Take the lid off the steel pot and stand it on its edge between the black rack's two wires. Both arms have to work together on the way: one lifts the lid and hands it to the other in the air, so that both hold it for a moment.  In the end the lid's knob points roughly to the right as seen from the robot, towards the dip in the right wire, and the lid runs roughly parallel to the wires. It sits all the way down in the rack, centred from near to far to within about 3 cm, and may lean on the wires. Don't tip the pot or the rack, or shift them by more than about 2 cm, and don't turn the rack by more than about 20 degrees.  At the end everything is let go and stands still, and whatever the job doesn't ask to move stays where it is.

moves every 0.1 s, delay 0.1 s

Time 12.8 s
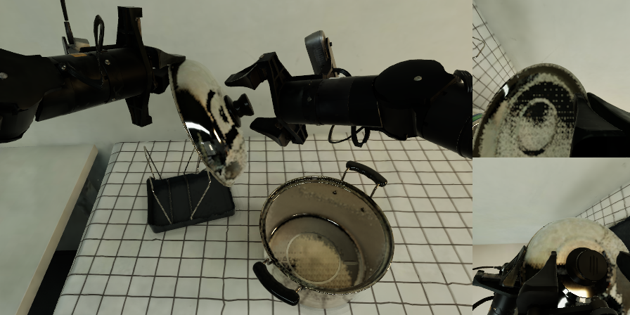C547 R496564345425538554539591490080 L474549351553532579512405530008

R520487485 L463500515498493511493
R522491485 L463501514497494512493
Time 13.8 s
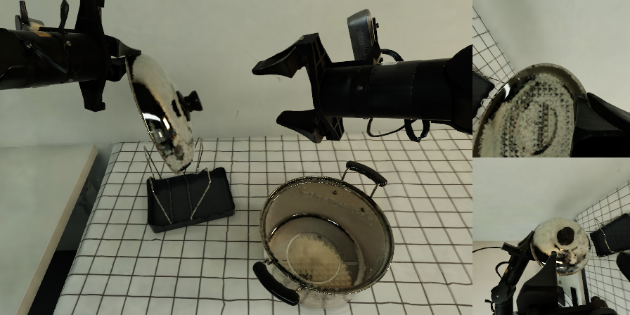C547 R506555336424537554539592492080 L455550359536543583525410536008

R507503497 L489500503499498504493
R507503497 L490500503499499504493
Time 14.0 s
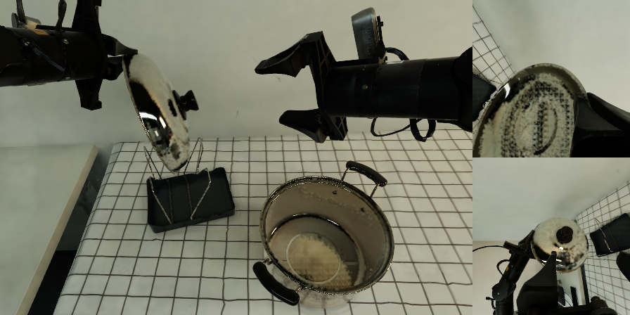C547 R507554336424537554539592492080 L453550360535544583525411537008

R507503497 L490500503499499504493
R505504499 L493500502499499503493
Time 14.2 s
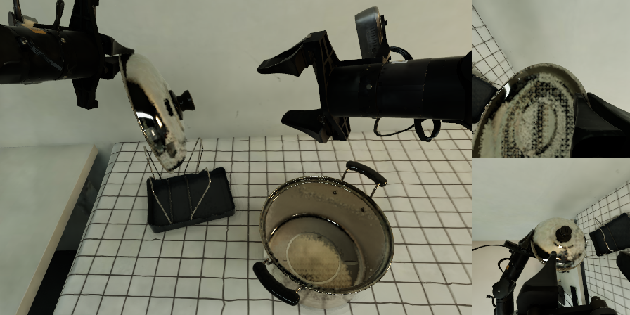C547 R507554335424537554539592492080 L452550360533545583526411538008

R504505500 L496500500
R503506501 L497499500
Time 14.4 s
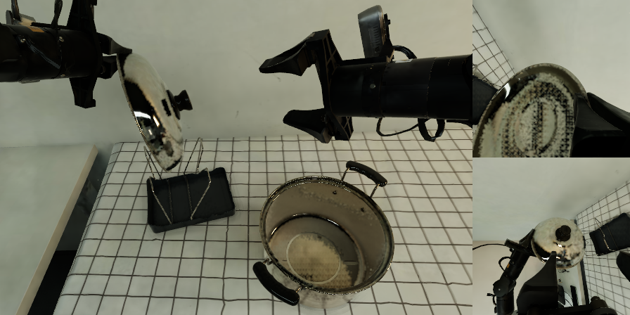C547 R508553335424537554539592492080 L451550361533546583527412538008

R503506501 L498499500
R503505501
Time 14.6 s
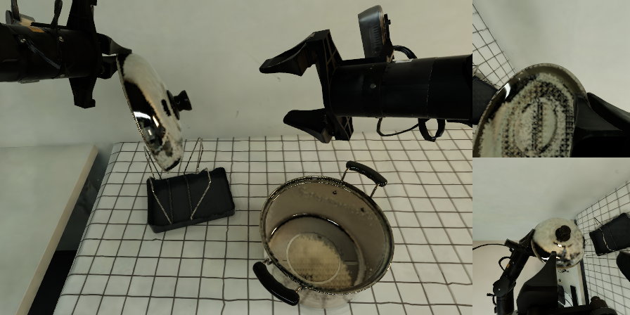C547 R508553335424537554539592492080 L451550361532546583527412539008

R503505501
R502504500
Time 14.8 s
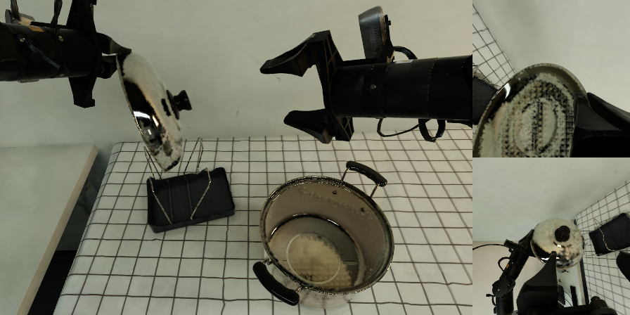C547 R508554335424537554539592491080 L451550361532546583527412539008

R501503500
hold
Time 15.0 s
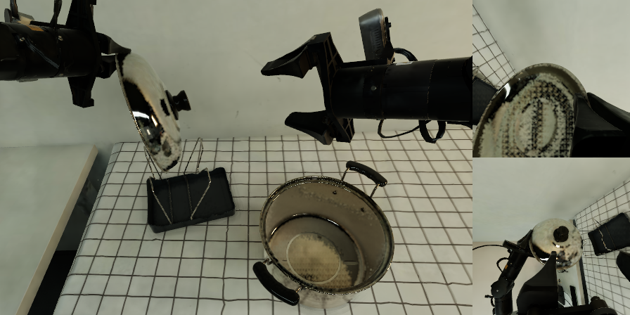C547 R508555335425538554539592491080 L451550361532546583528412539008

hold
hold
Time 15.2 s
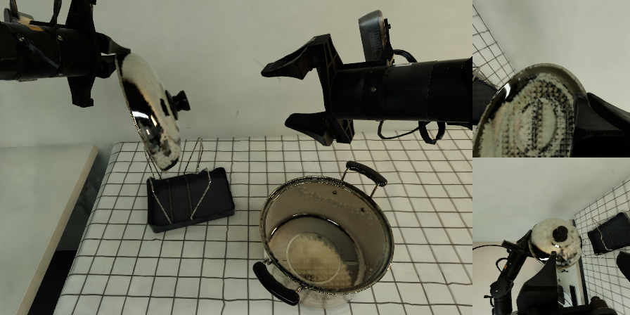C547 R508555335425538554539591490080 L450550361532546583528412539008

hold
L498513500500501499493
L495525501499501499493
L493537502498502498493
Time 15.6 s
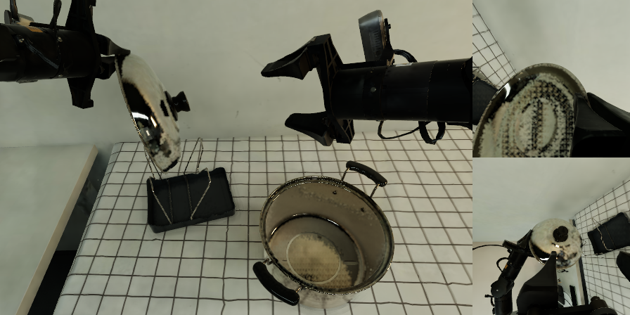C547 R508555335425538554539591490080 L450551361532547582528412539008

L493541502498502497493
L493540502499502497493
